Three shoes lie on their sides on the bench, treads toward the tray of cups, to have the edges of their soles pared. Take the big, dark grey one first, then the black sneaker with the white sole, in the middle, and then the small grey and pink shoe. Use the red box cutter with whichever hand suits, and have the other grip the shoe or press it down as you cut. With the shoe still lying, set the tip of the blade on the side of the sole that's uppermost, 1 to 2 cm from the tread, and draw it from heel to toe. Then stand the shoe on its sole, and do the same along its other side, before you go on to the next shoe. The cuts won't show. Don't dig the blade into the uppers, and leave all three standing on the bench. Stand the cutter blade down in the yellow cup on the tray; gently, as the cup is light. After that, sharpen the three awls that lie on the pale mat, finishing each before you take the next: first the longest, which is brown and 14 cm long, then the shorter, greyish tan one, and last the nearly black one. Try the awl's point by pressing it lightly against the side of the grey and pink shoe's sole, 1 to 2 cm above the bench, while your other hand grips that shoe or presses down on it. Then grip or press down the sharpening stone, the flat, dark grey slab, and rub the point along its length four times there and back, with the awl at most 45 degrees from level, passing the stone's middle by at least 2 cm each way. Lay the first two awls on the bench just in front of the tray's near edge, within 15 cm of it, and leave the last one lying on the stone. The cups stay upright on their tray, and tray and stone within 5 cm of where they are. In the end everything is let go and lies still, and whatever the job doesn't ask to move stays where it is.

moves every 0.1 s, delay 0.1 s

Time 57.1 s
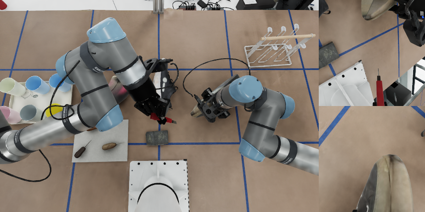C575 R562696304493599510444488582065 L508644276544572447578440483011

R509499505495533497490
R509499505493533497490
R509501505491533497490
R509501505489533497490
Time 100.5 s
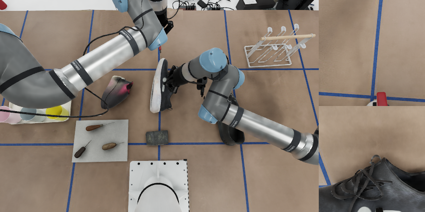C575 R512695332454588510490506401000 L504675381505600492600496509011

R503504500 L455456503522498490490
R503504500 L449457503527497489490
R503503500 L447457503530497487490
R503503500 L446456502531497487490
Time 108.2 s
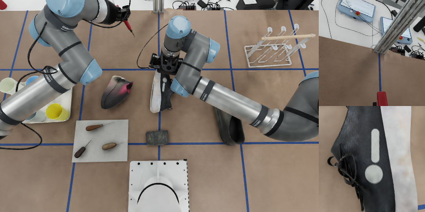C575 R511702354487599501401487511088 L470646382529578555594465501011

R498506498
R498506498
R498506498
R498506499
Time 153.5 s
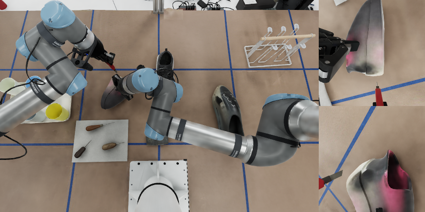C575 R455696326451584523552549431000 L449679350522597507408518534011

R502503500 L493501476
R502503500 L494501480
R502503500 L494499480501500499490
R502503500 L494498480502500499490
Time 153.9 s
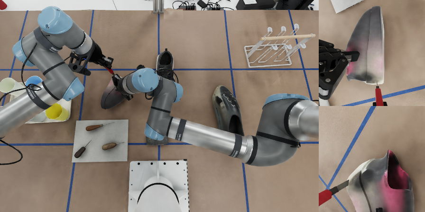C575 R455696326451584523552549431000 L448680346522597507408518535011

R502503500 L494497479503501498490
R502503500 L493498477504501498490
R502503500 L492499477504501498490
R502503500 L493499478504501498490
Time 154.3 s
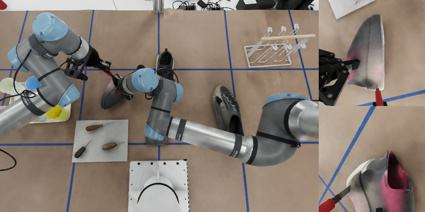C575 R455696326451584523552549431000 L446679340523597510408518536011

R502503500 L492499477
R502503500 L492499477501501499490
R502503500 L494499480
R502503500 L494499480498502500490
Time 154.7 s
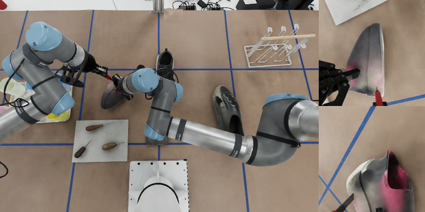C575 R455696326451584523552549431000 L444679336524596512409518536011

R502503500 L494499479496502501490
R502503500 L495499483497502501490
R502503500 L494498481496502501490
R502503500 L493498480496502501490
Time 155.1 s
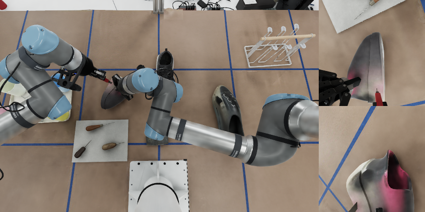C575 R455696326451584523552549431000 L443678332524597510409519537011

R502503500 L495498483496502501490
R502503500 L494498482496502500490
R502503500 L493498481497502500490
R502503500 L494498483
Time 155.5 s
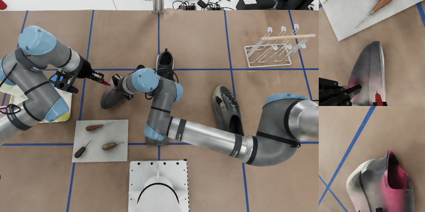C575 R455696326451584523552549431000 L441678328524597506410519538011

R502503500 L494499481498501500490
R502503500 L493499480498502500490
R502503500 L495499482
R502503500 L494499481497502500490
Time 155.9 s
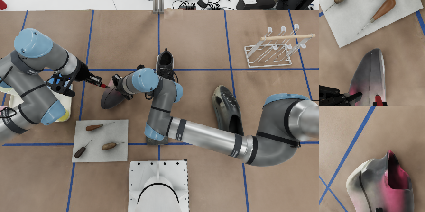C575 R455696326451584523552549431000 L439677323524597505410520539011

R502503500 L493499480497502500490
R502503500 L494499482
R502503500 L493499481
R502503500 L493499480499502500490
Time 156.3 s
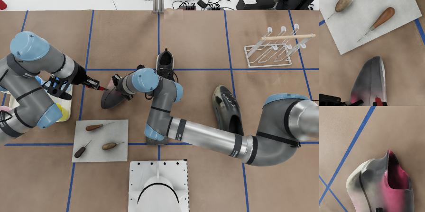C575 R455696326451584523552549431000 L438677319524597502411521540011

R502503500 L494500482
R502503500 L494500481
R502503500 L493500480500502500490
R502503500 L494500481
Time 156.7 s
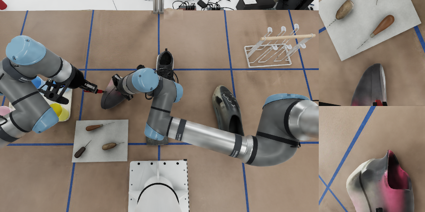C575 R455696326451584523552549431000 L436677316524597502411521541011

R502503500 L493501480502502499490
R502503500 L493502479503502498490
R502503500 L493503479504502498490
R502503500 L492504479505502497490
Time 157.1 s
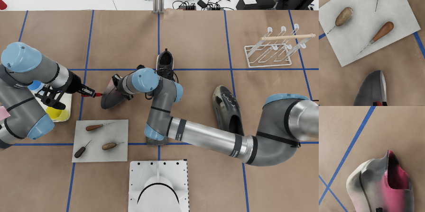C575 R455696326451584523552549431000 L434677311524597503412521542011

R502503500 L492505478506502497490
R502503500 L492506478507502497490
R502503500 L494505482506502497490
R502503500 L494506483507502497490
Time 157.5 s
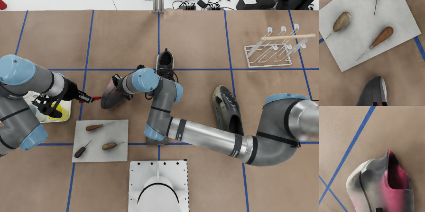C575 R455696326451584523552549431000 L432679306527596508413521545011

R502503500 L494507483508502497490
R502503500 L494509482509502496490
R502503500 L494508483508502497490
R502503500 L494510483508502497490
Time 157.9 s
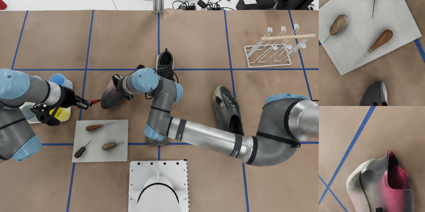C575 R455696326451584523552549431000 L431680302529595513414520547011

R502503500 L494511483508502497490
R502503500 L494513483509502496490
R502503500 L494512485508502497490
R502503500 L494513485508502497490
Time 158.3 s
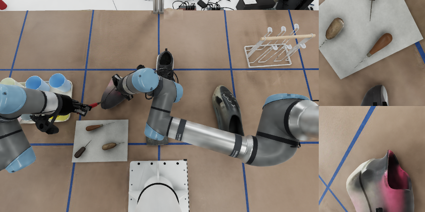C575 R455696326451584523552549431000 L429683299532593519416519550011

R502503500 L493515486507502497490
R502503500 L493517485507502497490
R502503500 L494514488505502498490
R502503500 L494514488504501499490
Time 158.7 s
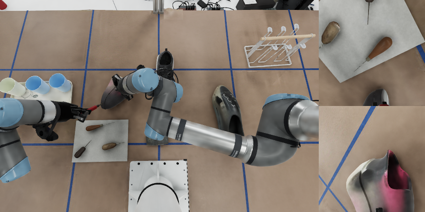C575 R455696326451584523552549431000 L428686295535590525417518553011

R502503500 L495514488
R502503500 L495505487
R502503500 L495496487
R502503500 L490478490
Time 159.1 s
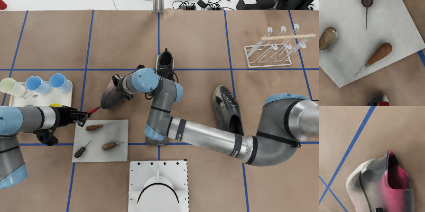C575 R455696326451584523552549431000 L427689293536590526418517554011

R502503500 L486461493
R502503500 L476458495496505505490
R502503500 L468458497493509510490
R502503500 L461461497490513515490
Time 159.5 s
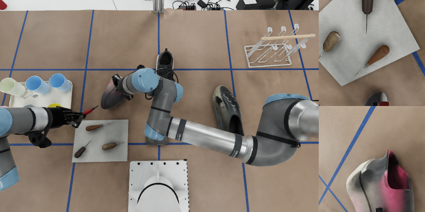C575 R455696326451584523552549431000 L423680291534591525418516555011

R502503500 L457464497488516518490
R502503500 L455465497486517520490
R502503500 L455465497486518521490
R502503500 L455465497485518521490
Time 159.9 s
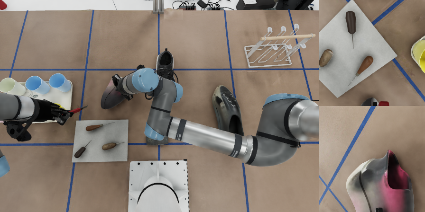C575 R455696326451584523552549431000 L412672290521597511424509565011

R502503500 L455465497485518521490
R502503500 L454465497485518521490
R502503500 L454465497485518520490
R502503500 L454465497485518520490
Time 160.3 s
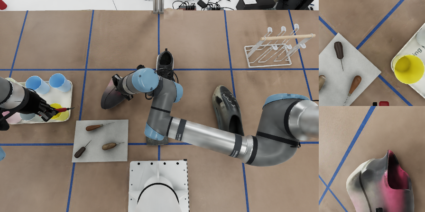C575 R455696326451584523552549431000 L402666290506600499432505574011

R502503500 L454465497485518520490
R502503500 L465473497489514516490
R502503500 L476480497492510511490
R502503500 L487488498496506506490
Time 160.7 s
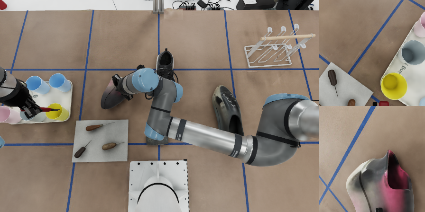C575 R455696326451584523552549431000 L392658290489599488443504582011

R502503500 L494493499498503503490
R502503500 L497497499
R502503500 L499498500
R502503500
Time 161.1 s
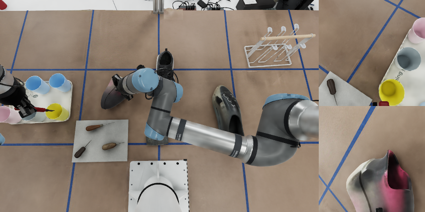C575 R455696326451584523552549431000 L389656289485598486446504584011

R502503500
R502503500
R502503500
R502503500
R502496500
R502489500
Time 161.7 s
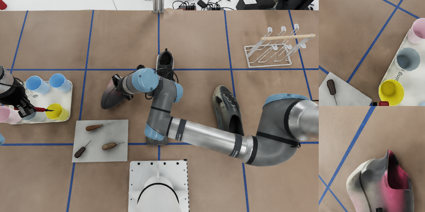C575 R455696326451584523552549431000 L389656290485598486446504584011

R504472494501497493540
R505455489503494488540
R504458491503494488540
R502466493502495491540
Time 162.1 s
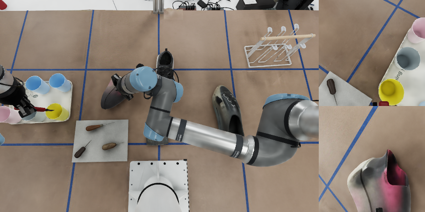C575 R457691324456587523557546432012 L389656290485598486446504584011

R501477496502497495540
R500487499501498497540
R499492500501499499540
R499494501500499500540
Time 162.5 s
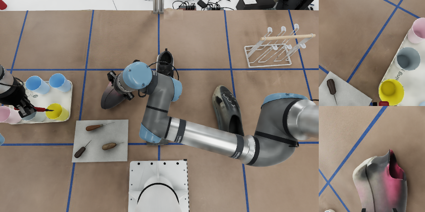C575 R457686323460589523561544434048 L389656290485598486446504584011

R499496501500500500540
R499497501500500501527
R499499501500500500512
R500500501500500500508
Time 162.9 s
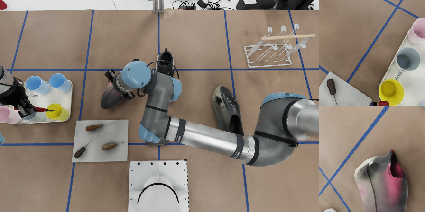C575 R457685323460589523561544435086 L389656289485598486446504584011

hold
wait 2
R500502500
R500502500
hold
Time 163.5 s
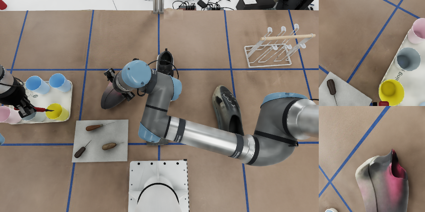C575 R457685323460589523561544435088 L389656289485598486446504584011

hold
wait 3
R496505498501498497500
R487516495502493487500
R477528488504485474500
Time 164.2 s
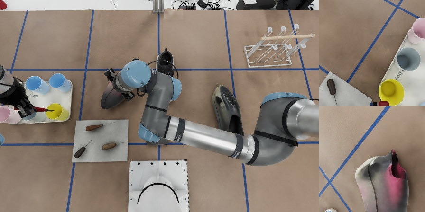C575 R456686323461589523563544435088 L389656289485598486446504584011

R470534479504476462500
R470530471503470454500
R475519465501467453500
R482509468500471460500
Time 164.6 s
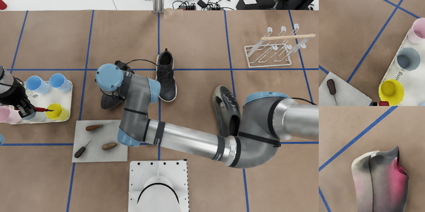C575 R450693319482596521581527448088 L389656289485598486446504584011

R490502475499479472500
R495499484499487483500
R498499491499493491500
R499499495500497495500
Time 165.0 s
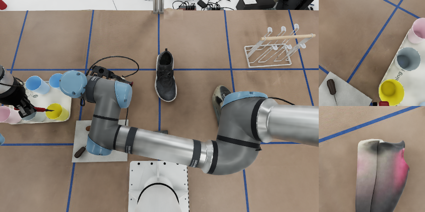C575 R447694313505598520594502466088 L389656289485598486446504584011

R500500497
hold
hold
hold
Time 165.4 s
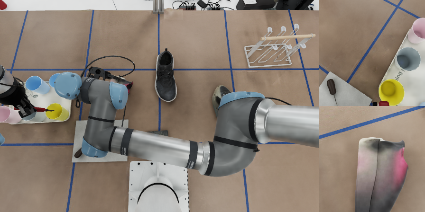C575 R447694312508598520595499468088 L389656289485598486446504584011

hold
hold
hold
R500504502
R501508503
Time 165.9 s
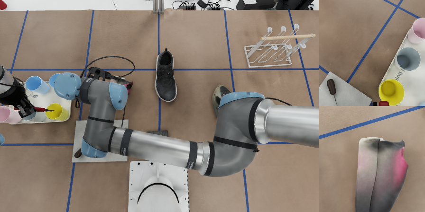C575 R446694312507598520595500467088 L389656289485598486446504584011

R502512503
R503516504
R504517504
R504518504
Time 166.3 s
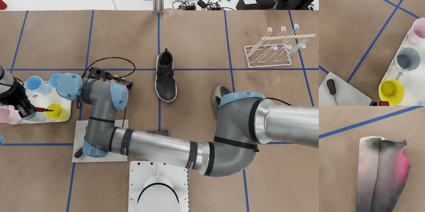C575 R446696312507598520595500467088 L389656289485598486446504584011

R504518504
R504517504
R504517504
R504516504
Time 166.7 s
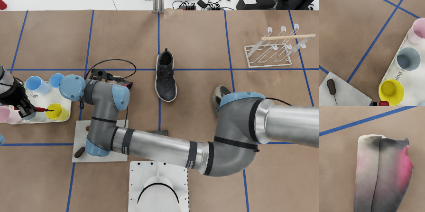C575 R447700313507598520595500467088 L389656289485598486446504584011

R504514504
R503513504
R503512504
R503511504
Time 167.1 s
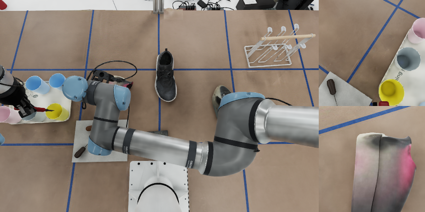C575 R447703314507598520595500467088 L389656289485598486446504584011

R503510503
R502508503
R502507503
R502506503
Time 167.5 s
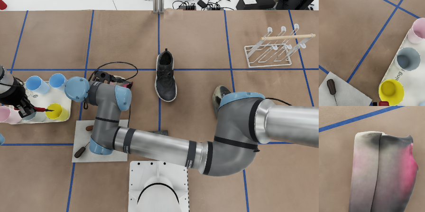C575 R447705314507598520595500467088 L389656289485598486446504584011

R501506503
R501505503
R501505503
R501504503
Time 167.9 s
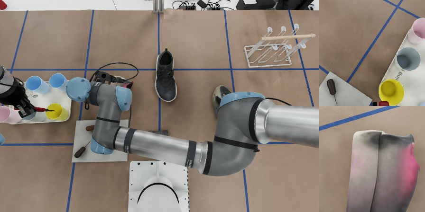C575 R448707314507598520595500467088 L389656289485598486446504584011

R500503503
R500502502
R500502502
R500502502
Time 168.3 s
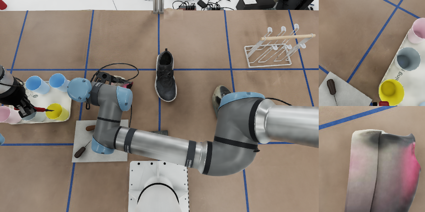C575 R448708315507598520594500467088 L389656289485598486446504584011

R500503502
R500503502
R500503502
R499502502
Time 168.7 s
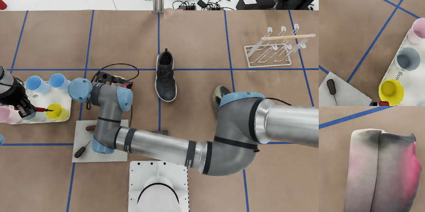C575 R448709315507598520594500467088 L389656289485598486446504584011

R499500502
R499500502
R499499502
R500499502
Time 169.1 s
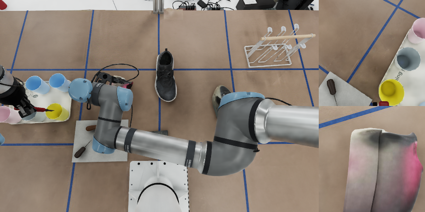C575 R448710315507598520594500467088 L389656289485598486446504584011

R500499502
hold
hold
hold
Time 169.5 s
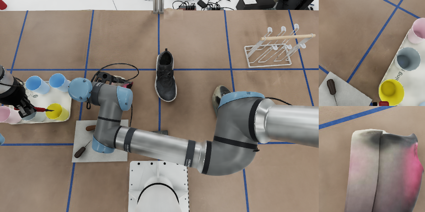C575 R448709315507598520595500467088 L389656289485598486446504584011

hold
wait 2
R500500499500500500460
R500500499500500500460
R500500499500500500460
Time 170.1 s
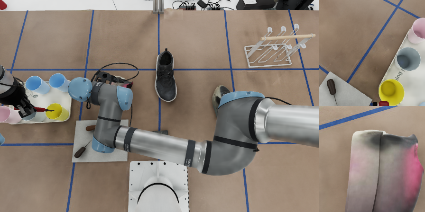C575 R448709315507598520595500467088 L389656289485598486446504584011

hold
R501501499500500500460
R501501499500500500460
R501501499500500500460
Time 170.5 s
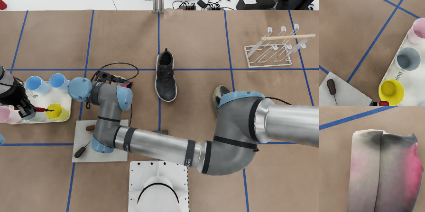C575 R448709315507598520595500467079 L389656289485598486446504584011

R501502500500500500460
R501502500500500500460
R501502500500500500460
R501502500500500500460
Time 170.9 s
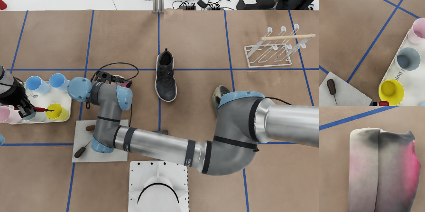C575 R448709315507598520595500467076 L389656289485598486446504584011

R501502500
R501502500
R501502500
R501502500
R501498500
R501494500
R501482500
R501471500
R501473500500500500460
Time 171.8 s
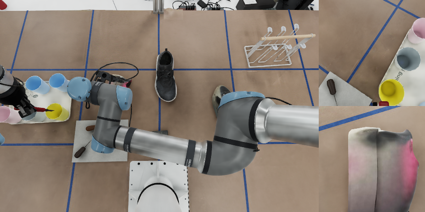C575 R448707315507598520595500467073 L389656289485598486446504584011

R501479501500500500460
R501488501500500500460
R501494501
R501497501
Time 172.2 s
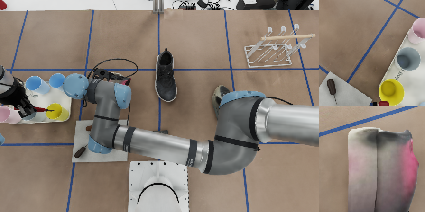C575 R448702315507598520595500467072 L389656289485598486446504584011

R501499501
hold
hold
hold
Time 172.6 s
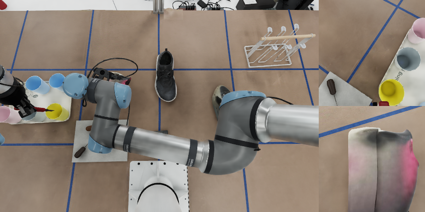C575 R448701315507598520595500468072 L389656289485598486446504584011

R501500501500497500490
R501499502500493500490
R502499504500487500490
R502498506500481500490
R503498508500475500490
R504498509500472500490
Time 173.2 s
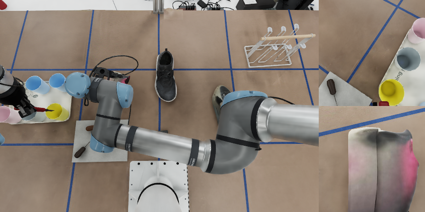C575 R449701316505598520598500479072 L389656289485598486446504584011

R505498509500469500490
R505498509500468500490
R505498509500467500490
R505498509500467500490
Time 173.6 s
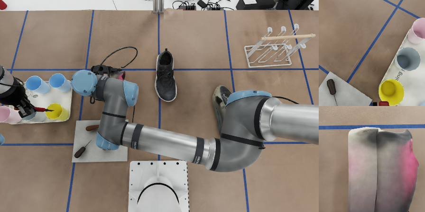C575 R450701319500598521600499505072 L389656289485598486446504584011

R504499509500467501490
R504499509500467501490
R504499509500466501490
R505499509500466500490
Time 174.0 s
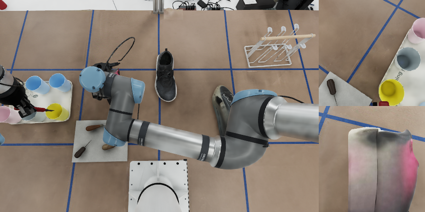C575 R451700321494598520595500532072 L389656289485598486446504584011

R505499509500466500490
R505499509500466500490
R504499509500467500490
R504499509500467500490
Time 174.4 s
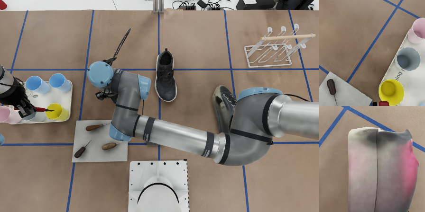C575 R453700323489598517582500557072 L389656289485598486446504584011

R504500509500467500490
R504500508500467500490
R505500509500466500490
R506501509501466500490
